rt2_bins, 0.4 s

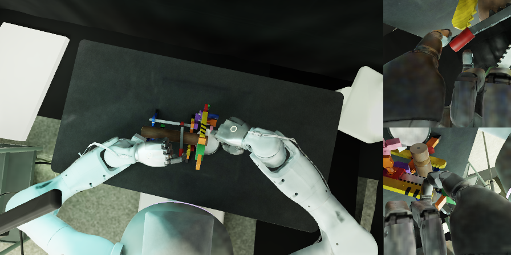R 391 -83 266, -22 13 -97, -74 -67 8, 0, tips -41 -93 190, -40 -96 191, -27 -79 96, -7 -82 91, 12 -87 82. L 320 47 181, 23 -66 -72, 28 -66 70, 31, tips -51 75 195, -50 114 195, -26 78 96, -7 82 92, 11 86 82. Camera 381 10 1287, 4 1 -100, 16 -99 0

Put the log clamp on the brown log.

0 130 134 146 124 142 129 255 128 128 128 128 128 128 128 128 128 128 128 128 128 128 128 130 125 124 129 127 128 165 128 128 128 128 128 128 128 128 128 128 128 128 128 128 128
